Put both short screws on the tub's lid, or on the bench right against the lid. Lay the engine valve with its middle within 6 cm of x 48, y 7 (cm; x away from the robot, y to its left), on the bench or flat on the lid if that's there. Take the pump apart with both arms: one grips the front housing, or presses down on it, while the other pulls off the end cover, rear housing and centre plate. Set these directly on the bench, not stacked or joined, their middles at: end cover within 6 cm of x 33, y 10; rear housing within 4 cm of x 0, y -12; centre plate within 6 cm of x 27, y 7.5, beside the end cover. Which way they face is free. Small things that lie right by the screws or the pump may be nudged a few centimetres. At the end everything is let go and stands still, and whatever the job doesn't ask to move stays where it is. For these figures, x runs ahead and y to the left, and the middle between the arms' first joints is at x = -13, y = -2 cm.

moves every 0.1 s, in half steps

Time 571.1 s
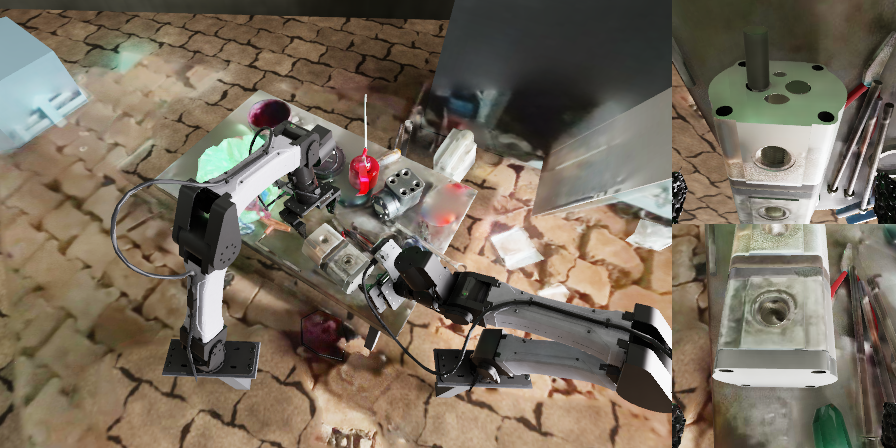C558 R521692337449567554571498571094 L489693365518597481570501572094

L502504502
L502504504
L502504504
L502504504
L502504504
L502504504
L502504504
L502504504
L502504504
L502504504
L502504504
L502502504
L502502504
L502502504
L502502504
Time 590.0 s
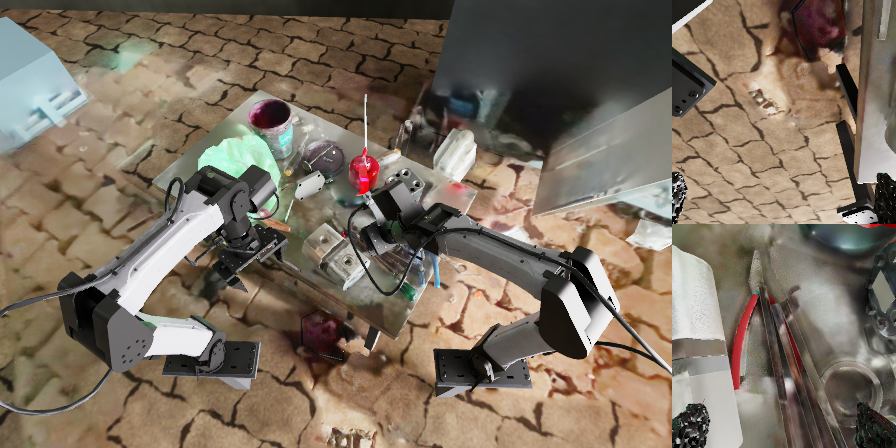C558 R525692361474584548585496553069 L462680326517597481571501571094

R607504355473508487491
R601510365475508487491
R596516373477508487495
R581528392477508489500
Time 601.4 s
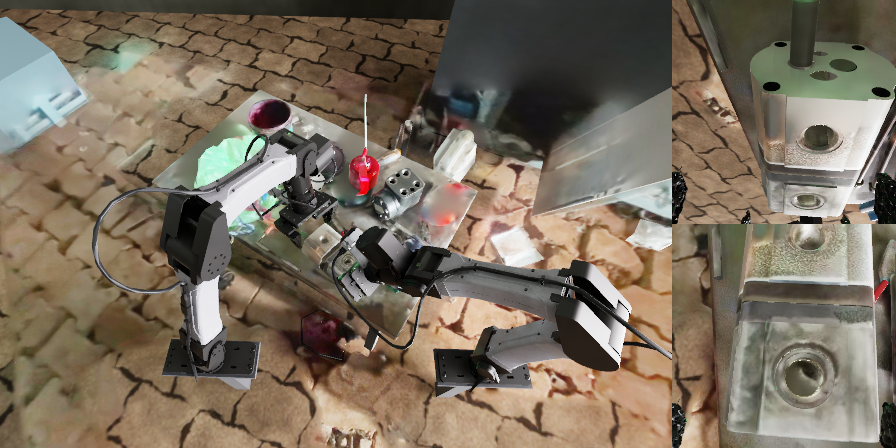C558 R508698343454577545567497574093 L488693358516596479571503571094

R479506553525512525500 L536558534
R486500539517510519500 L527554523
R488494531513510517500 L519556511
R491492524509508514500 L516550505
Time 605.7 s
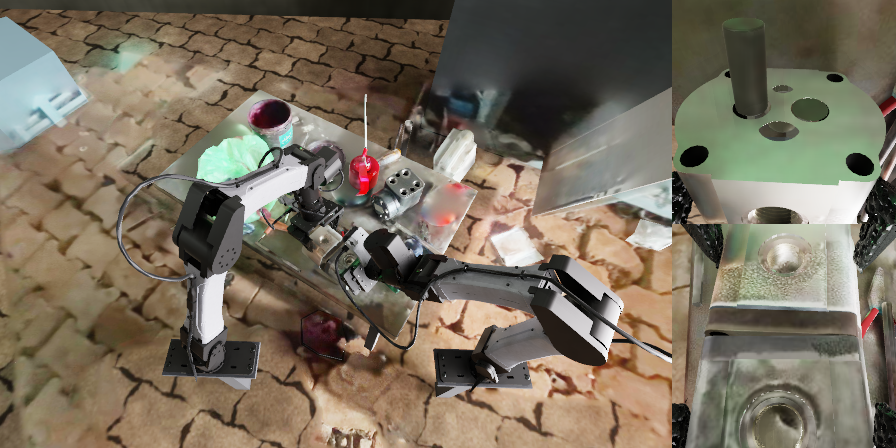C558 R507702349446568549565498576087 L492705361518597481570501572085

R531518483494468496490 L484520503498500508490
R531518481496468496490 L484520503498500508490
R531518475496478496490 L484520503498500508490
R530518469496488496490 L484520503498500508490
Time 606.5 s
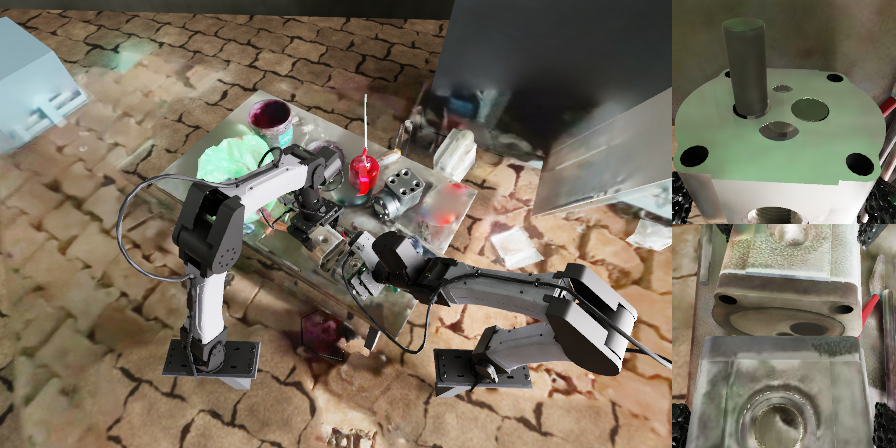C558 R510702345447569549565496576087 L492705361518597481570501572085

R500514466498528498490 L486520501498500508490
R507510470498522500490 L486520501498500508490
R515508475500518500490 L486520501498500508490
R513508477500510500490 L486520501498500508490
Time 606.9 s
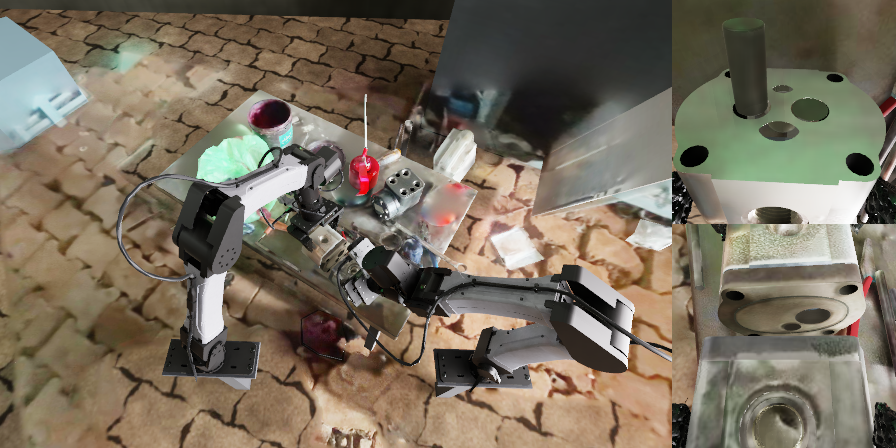C558 R510702342453569556575497566087 L492705361518597481570501572085

R517506477 L486520501498500508490
R521504477502498500490 L486520501498500508490
R525504475 L486520501498500508490
R525502475502496500490 L486520501498500508490
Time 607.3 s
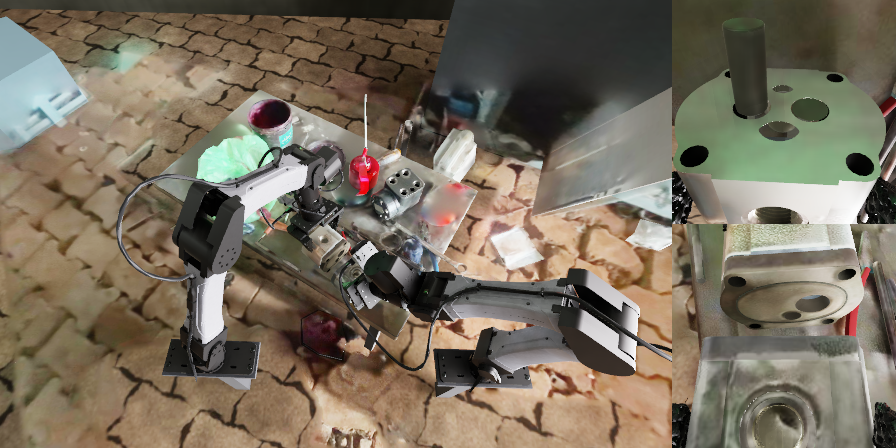C558 R512702340453569556575498566086 L492705361518597481570501572085

R523500479 L486520501498500508490
R517500483 L486520501498500508490
R513500487 L486520501498500508490
R508500490 L486520501498500508490
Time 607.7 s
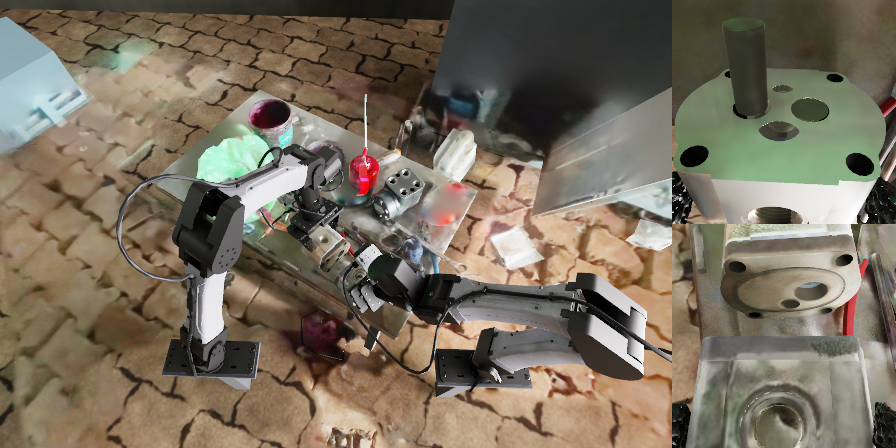C558 R513702339453569555575498566086 L492705361518597481570501572085

R508500490 L486520501498500508490
R508500490 L486520501498500508490
R508500490 L486520501498500508490
R506500494 L486520501498500508490
L486520501498500508490
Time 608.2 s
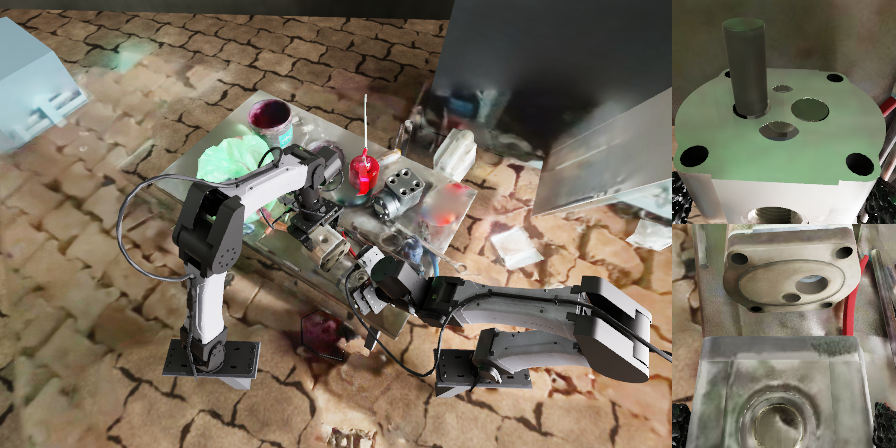C558 R514702338453569555574498567086 L492705361518597481570501572085

L486520501498500508490
L486520501498500508490
R512500491502498500490 L492516496496502506490
R523500481 L498512490496502504490
R540500470502496500490 L498512492496502504490
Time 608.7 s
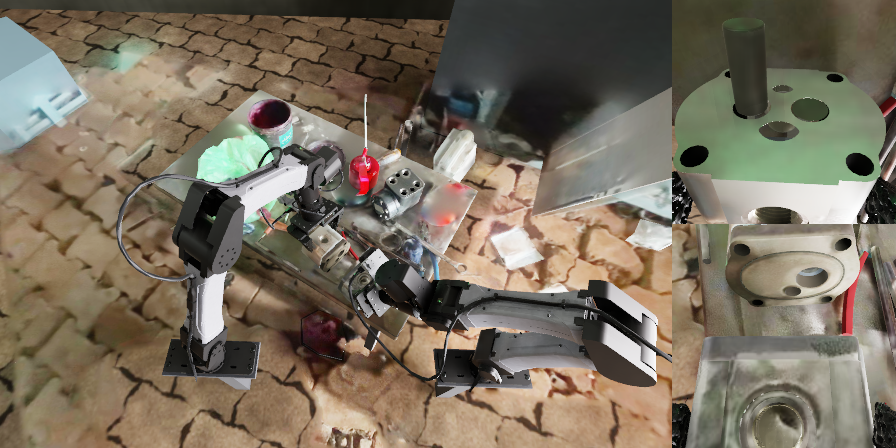C558 R516702336451568555574498568086 L492705361518597481570501572085

R548502462 L498512492496502504490
R554500461500496500490 L498512492496502504490
R556500461 L498512492496502504490
R552502466 L498512492496502504490
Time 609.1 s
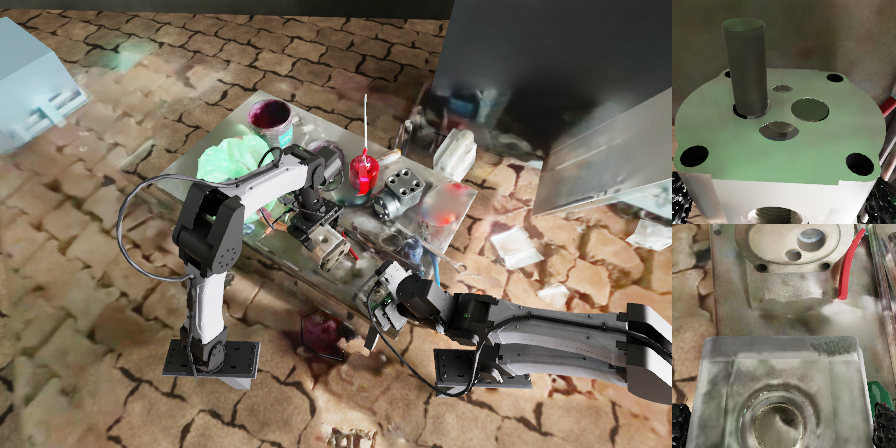C558 R525702328448566554571498571086 L492705361518597481570501572085

R543502470498500498490 L496512492496502504490
R527500485 L496512492496502504490
R516500497 L496512492496502504490
R508500504498506498490 L498512492496502504490
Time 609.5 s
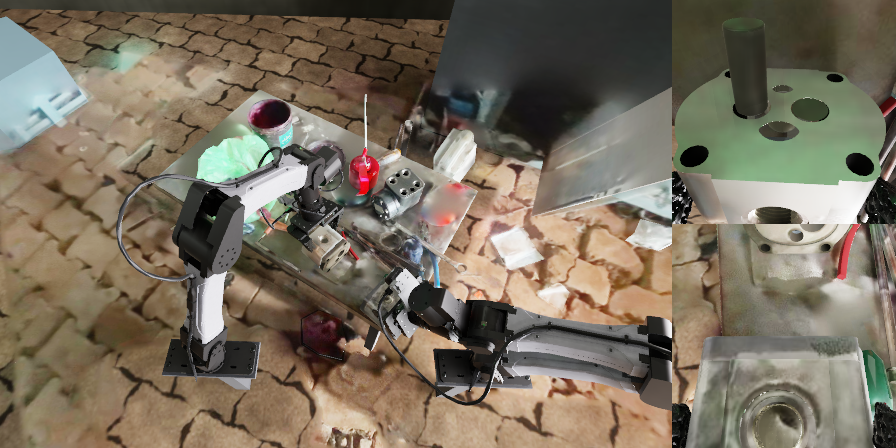C558 R529702325447566553569498572086 L492705361518597481570501572085

R504500506498506498490 L498512492496502504490
R504500504498506498514 L498512492496502504490
R504500506498506498509 L496512492496502504490
R504500506498506498508 L496512492496502504490
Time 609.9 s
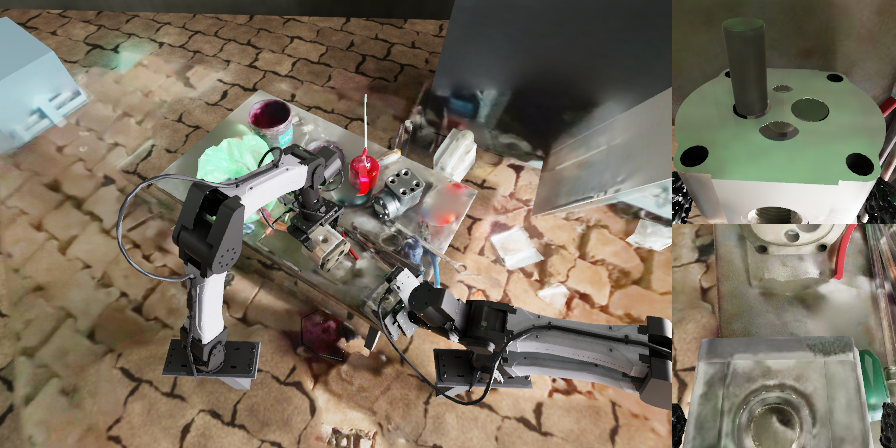C558 R529702325448566554571498571093 L492705361518597481570501572085

L496512492496502504490
L498512492496502504490
L498512492496502504490
L498512492496502504490
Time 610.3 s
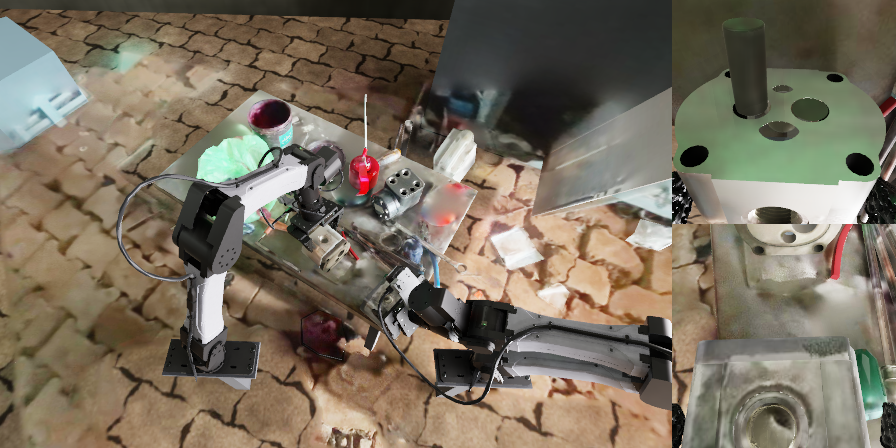C558 R529701326448566554571498570093 L492705361518597481570501572085

L498512492496502504490
L496512492496502504490
L496512492496502504490
L496512492496502504490
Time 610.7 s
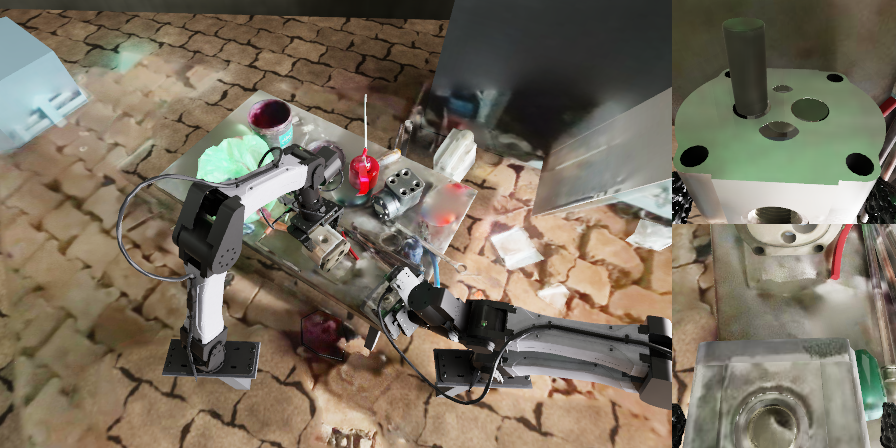C558 R529701326449566554571498570093 L492705361518597481570501572085

L498512492496502504490
L498512492496502504490
L498512492496502504490
R496466502 L496512492496502504490
R494432504 L496512492496502504490
R462424536 L496512492496502504490
R439446565 L498512492496502504490
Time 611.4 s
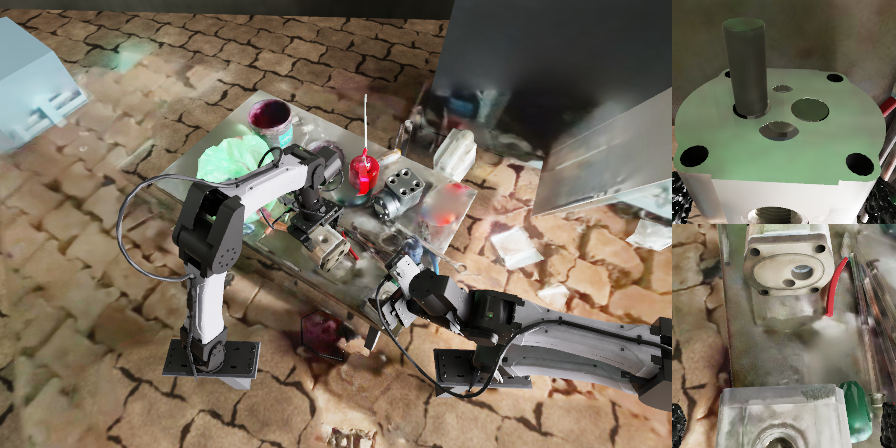C558 R525690330448564556573499568093 L492705361518597481570501572085

R420490586496496492500 L498512492496502504490
R400504589498490496500 L498512492496502504490
R390498587504486506500 L496512492496502504490
R383482590507486514500 L496512492496502504490
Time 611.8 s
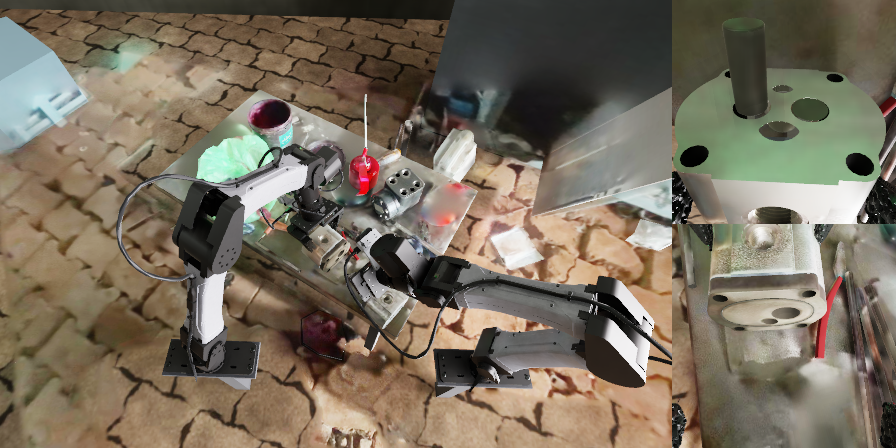C558 R513694345456572554575495566093 L492705361518597481570501572085

R396492581509488514500 L498512492496502504490
R409506570507488512500 L498512492496502504490
R436520543506490510500 L498512492496502504490
R455526528506490510500 L496512492496502504490
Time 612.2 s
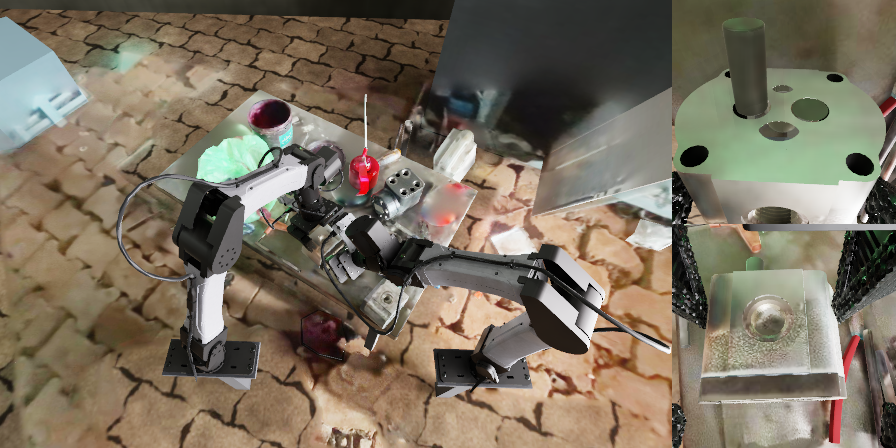C558 R502698355454571554574496568093 L492705361518597481570501572085

R471520515506492510500 L496512492496502504490
R478516509506492508500 L496512492496502504490
R486520505504494506500 L498512492496502504490
R490528502502494504500 L498512492496502504490
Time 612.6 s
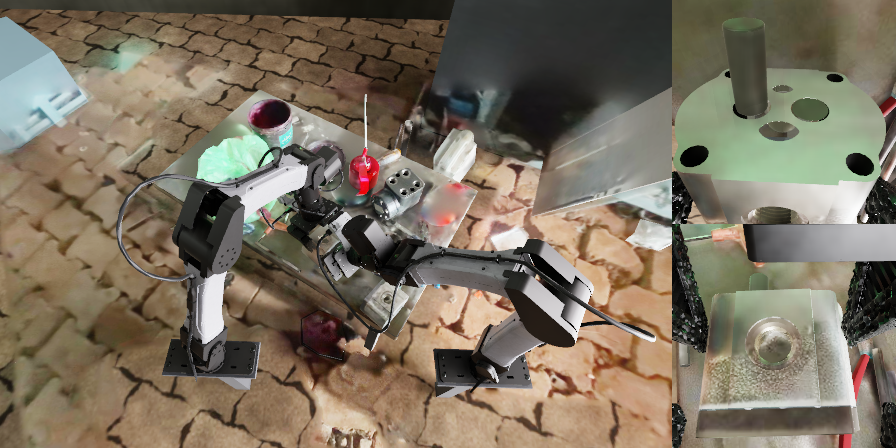C558 R499699357452568555573497568093 L492705361518597481570501572085

R494528498500494502500 L498512492496502504490
R500524494500494502500 L496512492496502504490
R502522492500494500500 L496512492496502504490
R504522492500494500500 L496512492496502504490
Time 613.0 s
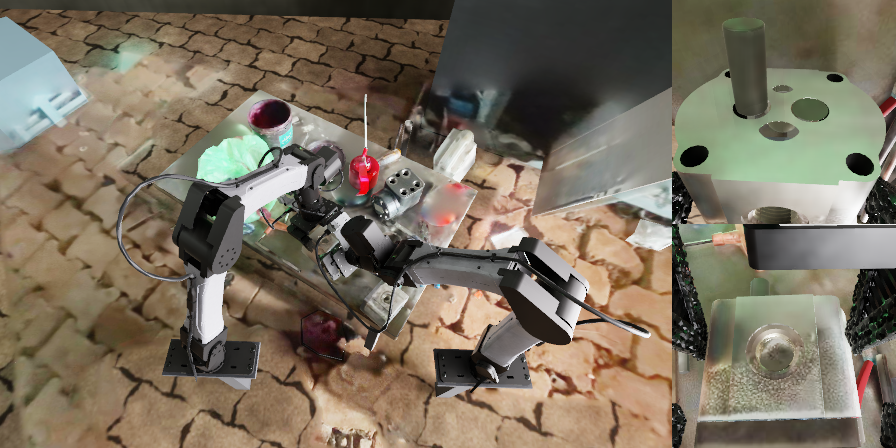C558 R498699358451567556573497568093 L492705361518597481570501572085

R504522492498494500500 L498512492496502504490
R504522492498494500500 L498512492496502504490
R504520492 L498512492496502504490
R500510496 L496512492496502504490
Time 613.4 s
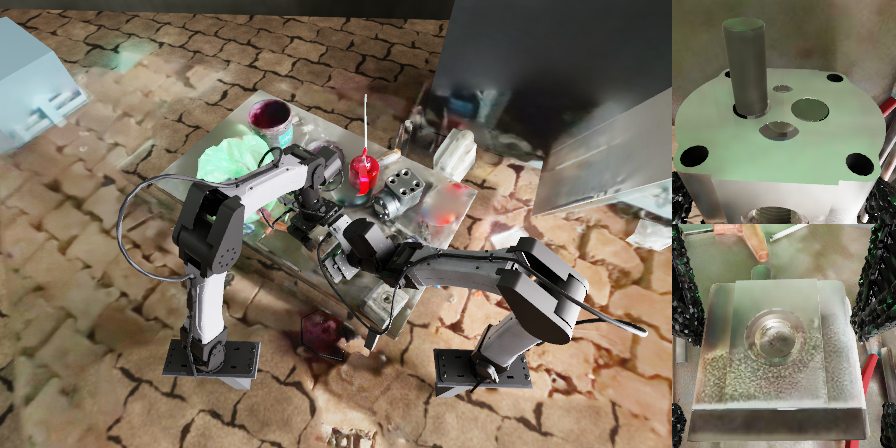C558 R499701357450567554572497569093 L492705361518597481570501572085

R498504498 L496512492496502504490
L496512492496502504490
L498512492496502504490
L498512492496502504490
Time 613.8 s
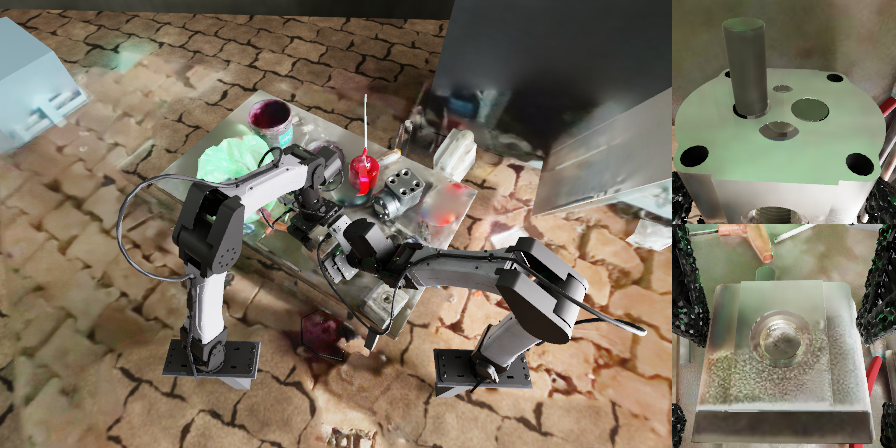C558 R498701357449567554571498570093 L492705361518597481570501572085

L498512492496502504490
L496512492496502504490
L496512492496502504490
L496512492496502504490
R502502500500500498460 L498512492496502504490
R502502500500500498460 L498512492496502504490
R500502498500500498460 L498512492496502504490
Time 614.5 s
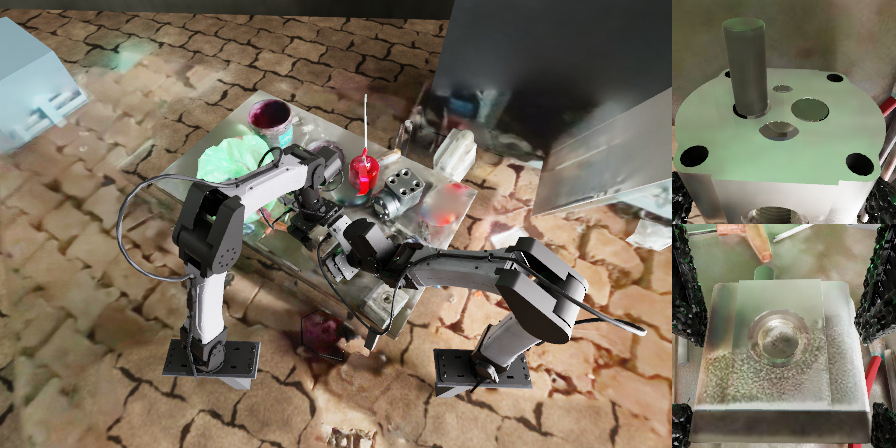C558 R498702357449567554571498570085 L492705361518597481570501572085

R500502498500500498460 L496512492496502504490
R500502498500500498460 L496512492496502504490
L498512492496502504490
L498512492496502504490
L498512492496502504490
L496512492496502504490
L496512492496502504490
L496512492496502504490
L498512492496502504490
L498512492496502504490
R510514492496504494490 L492516496496500506490
R519524485494508490490 L488520499496500508490
R519524485494508492490 L488520497496500508490
R521522485494516492490 L482526499498500510490
R523522483494524490490 L476532503497500514490
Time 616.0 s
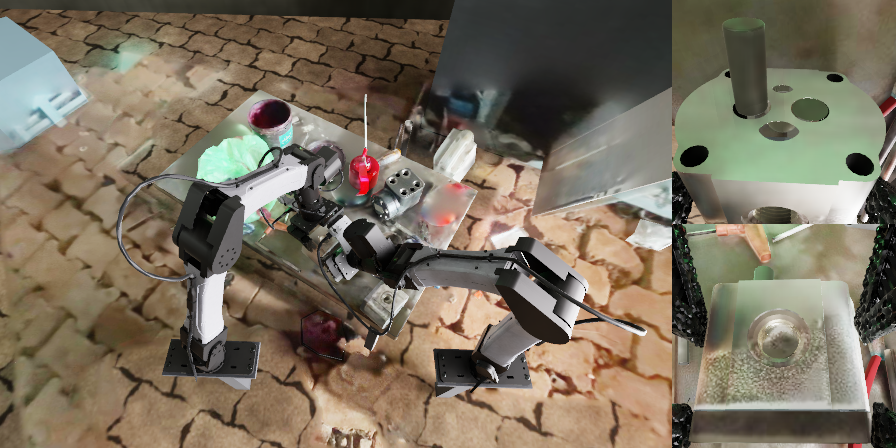C558 R498702357450567555572498569085 L492705361518597481570501571085

R527522481494530490490 L478532503497500514490
R531522479494536490490 L478532503497498514490
R533520476494536490490 L478532503497496514490
R537518474494536492490 L478532505497494514490
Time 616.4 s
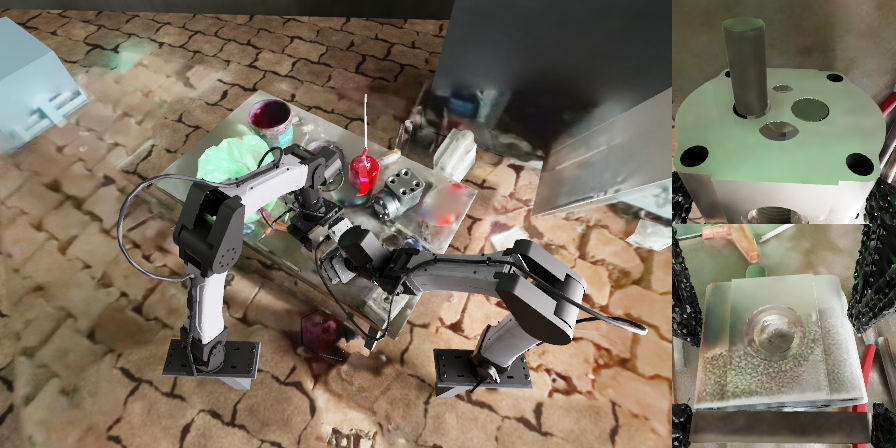C558 R499702356455566560579498561085 L492705361517597481572501569085

R537516476494530492490 L478532505497492514490
R537514476494518492490 L478532505497492514490
R539514474496510490490 L478532505497492514490
R541512470496506490490 L478532505497494514490
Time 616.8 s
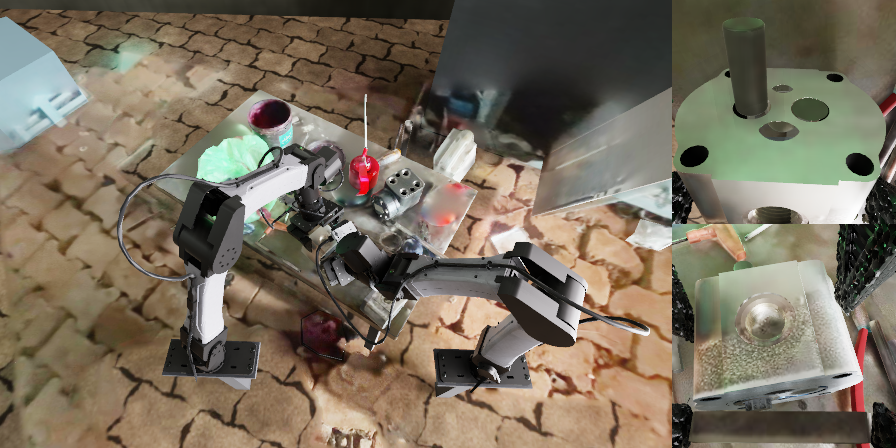C558 R500702354458566563584500555085 L492705361518597481572501570085

R537510474497504488490 L478532505497494514490
R531510479499502488490 L478532503497494514490
R527510481499502486490 L478532503497494514490
R527510481499502486490 L478532505497494514490
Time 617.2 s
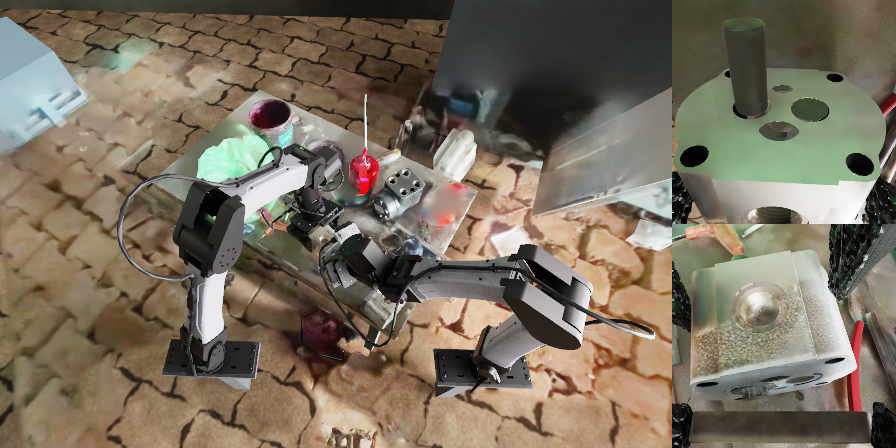C558 R502702353458566563584501554085 L492705361518597481572501570085

R525510481499502486490 L478532503497494514490
R525510481499502486490 L478532503497494514490
R525510483499502486490 L478532503497494514490
R521510489497502488490 L478532505497494514490
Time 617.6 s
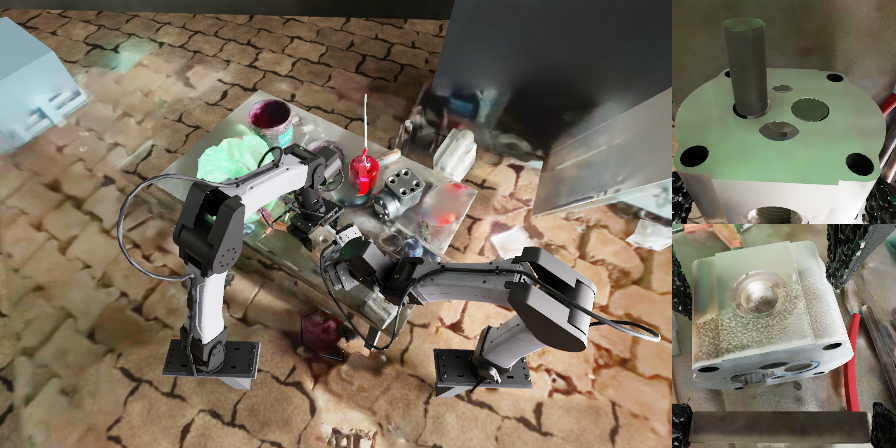C558 R503702352460566563584499554085 L492705361518597481572501570085

R516510495496500490490 L478532505497494514490
R512508499498500492490 L478532503497494514490
R508508498498500494490 L478532505497494514490
R508508500 L478532503497494514490
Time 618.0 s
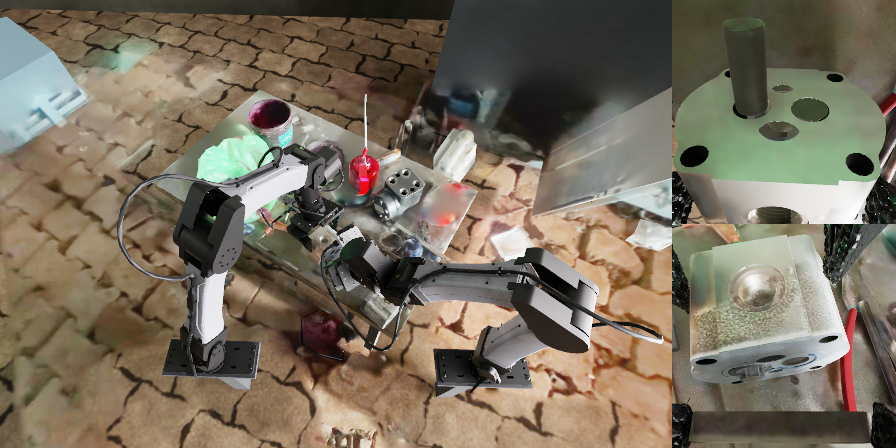C558 R504702351461567563584499554085 L492705361517597481572501570085

R506508500 L478532503497494514490
R506508500 L478532505497494514490
R506508500 L478532505497494514490
R506508500 L478532505497494514490
R502500502502498498490 L490512500497494514490
R496492504502496502490 L504492496497494514490
R498478502 L504492496498494506514
R498462500 L500494498500496498510
R500420496 L491454486502496496509
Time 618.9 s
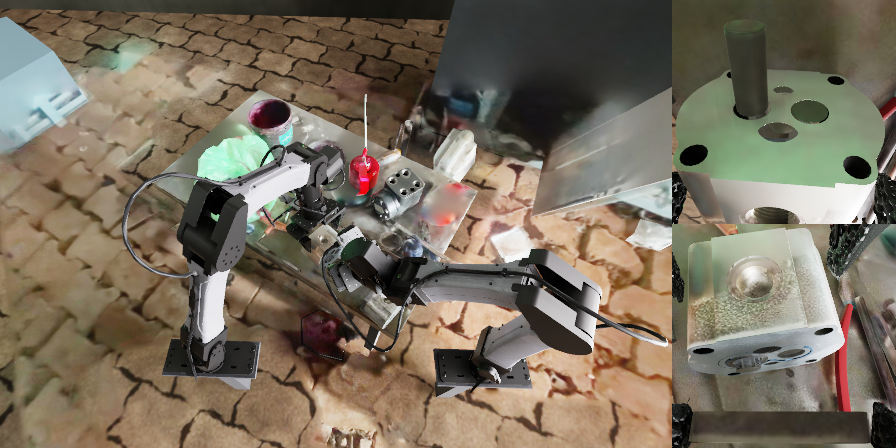C558 R506701350463569562583495555085 L491705361515597479571504570093

R496378496504498508490 L483412471502496494500
R490336496505498514490 L465384442502498494500
R474292505511500527490 L444362419504498494500
R442262541518502541490 L423372394504498494500
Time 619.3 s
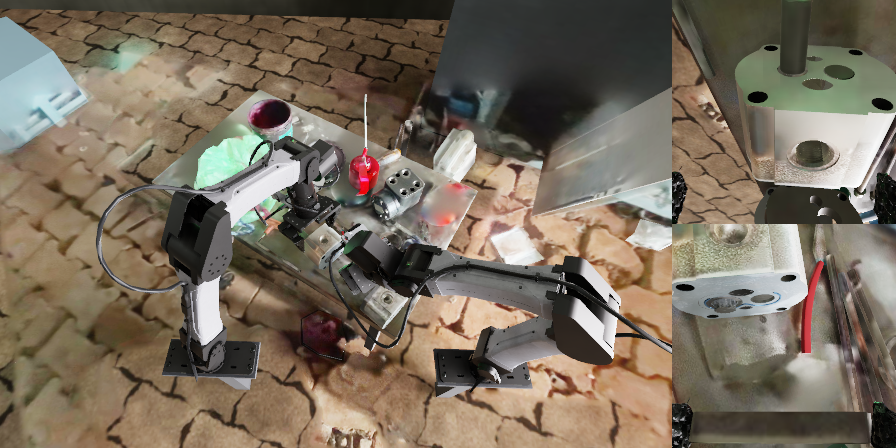C558 R513692346475579555581486557085 L487693355517597481571501570094

R425258568522504547490 L410402379
R407314606522504547490 L410438381
R399376635518504541490 L419454396
R386432653514502535490 L432466413
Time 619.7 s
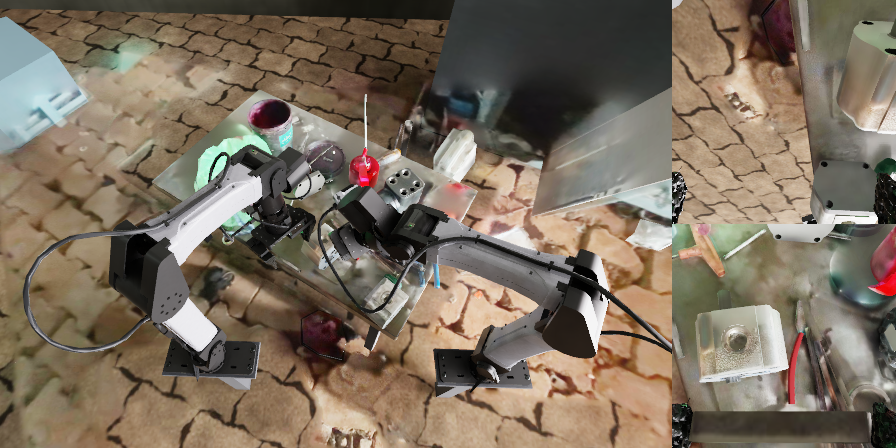C558 R507676358474577558583487554085 L474684340516597481570502572094

R378444656514498535490 L440472421
R368422658520496543490 L451476436
R362396666528496551490 L459480444
R357408673533500556460 L470482457
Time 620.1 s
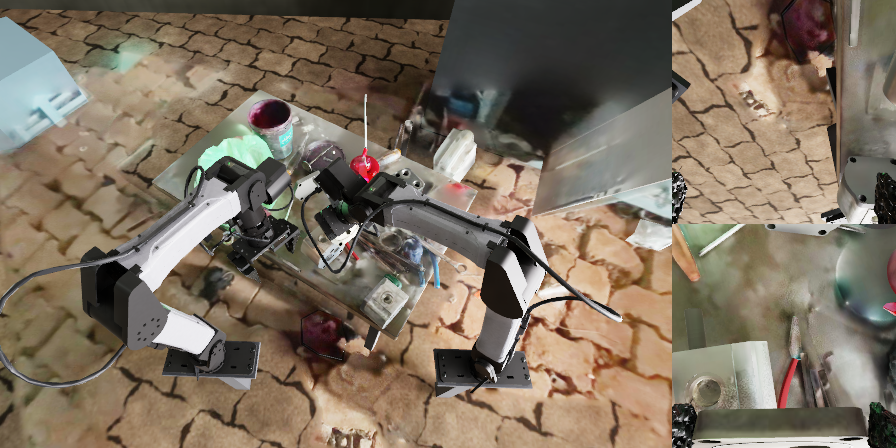C558 R500684373481585548580485558080 L467682332516597481569503572094

R355432685539502560460 L476486463
R372470658541504560460 L482486467
R394506621537504556460 L481486469
R420534574528500545460 L481486469
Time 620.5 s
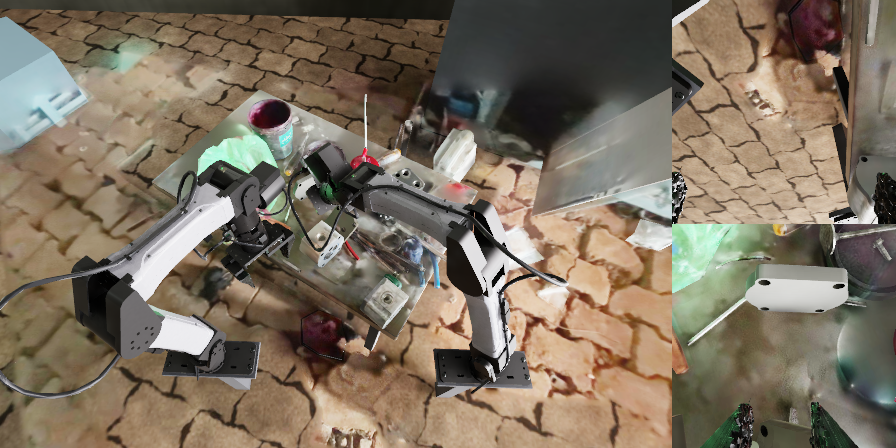C558 R490689390473578556583489555018 L464682329516597480570503572094

R431552557522498539471 L481486471
R500500500500500500494 L500500500500500500500
R500500500 L500500500
R492474508504500506500
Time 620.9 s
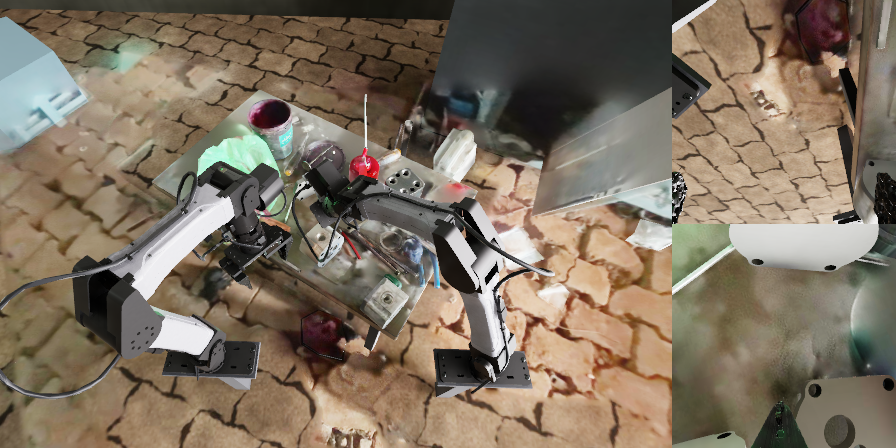C558 R494701387480583552581485556000 L463683328514597478570506572094

R473458525513502519500 L502492498
R467454528515502523500 L502488498506500494500
R462452530517502525500 L502488498506500494500
R460452530517502527500 L502488498506500494500
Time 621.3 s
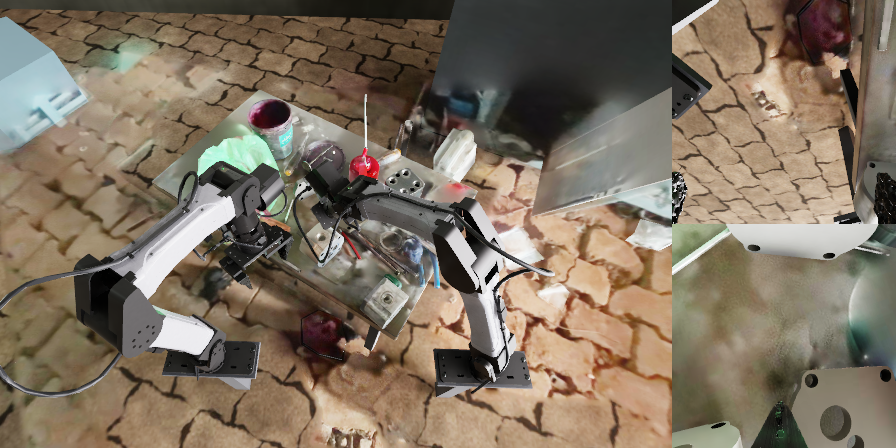C558 R495702386482584551581483557000 L463683328514597478570506572094

R460452530517502527500 L502488498506500494500
R473412519514494539500 L502488498506500494500
R488374505511486553500 L502490498504500494500
R535372490506496548500 L515496517510514492500
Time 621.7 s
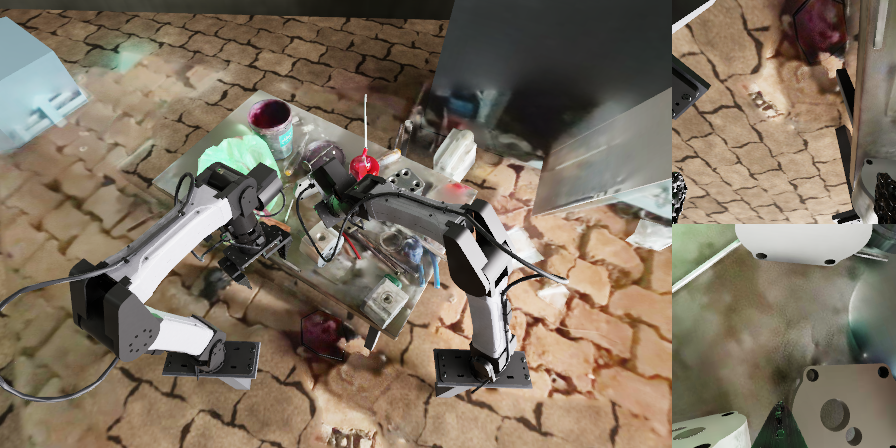C558 R497696385474583550581490558000 L463682328515597480570504571094

R571384485504510540500 L528504537514528491500
R591420478501520528500 L541508558521542487500
R600452469493526522500 L551510573525548485500
R606468463489530517520 L558510579527552485500
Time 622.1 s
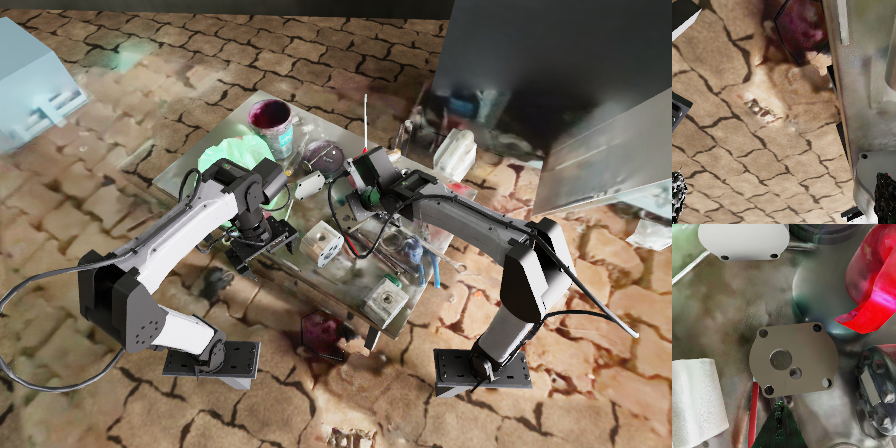C558 R515683380473580554587497549003 L467683334517597484580496560094

R612468463489532515520 L560508579529556485500
R614464461489534515534 L560508579531556487500
R616464462491534516521 L558510579531556487500
R618468460491534516530 L558510579533556488500
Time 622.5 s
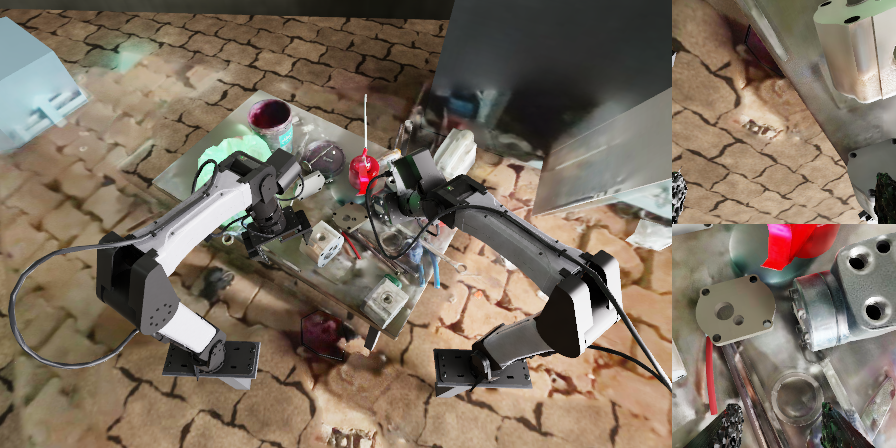C558 R537678373482582554595500532044 L474685343519598490591486538094

R618472458491534514521 L560510581533556490500
R616474458491534514530 L562510581533558490500
R614476457491532514521 L564510581535558490500
R614478457491532514525 L564512581534558492500
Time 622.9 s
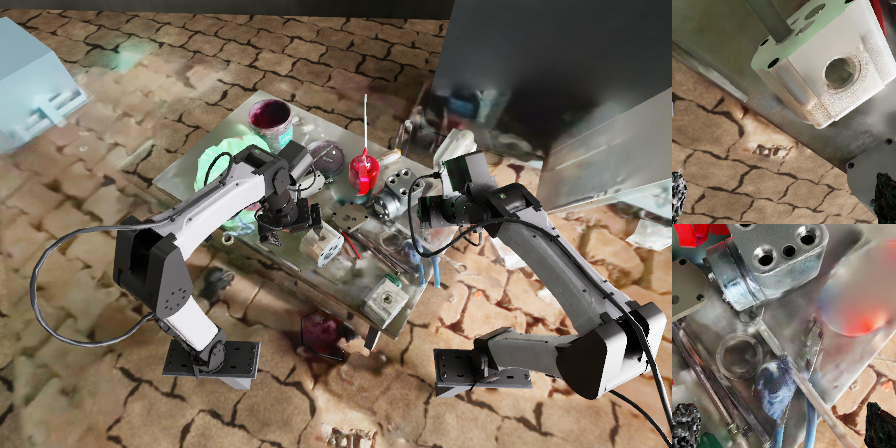C558 R560673366491584554599503511083 L480687352521598496597480512094

R614480457493532512515 L564512579534556492500
R606482459495528512507 L566512581536556494500
R598484461496522510500 L566512581536556494500
R582486468498516510500 L566512583536556494500
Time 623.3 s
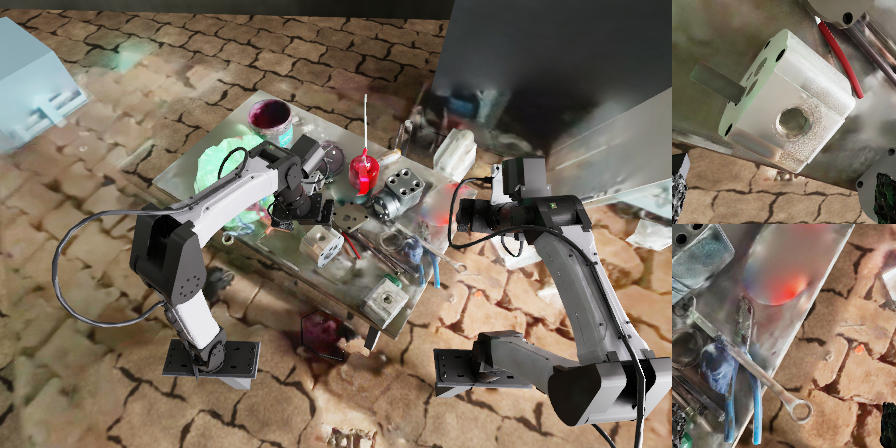C558 R582670357501586551599505489093 L486689362523597503596478485094

R567488475500510508500 L568514583536556496500
R549484486504506508500 L570514581538556496500
R538480494508502508500 L570516581538556496500
R524478503510498506500 L572516580538556498500
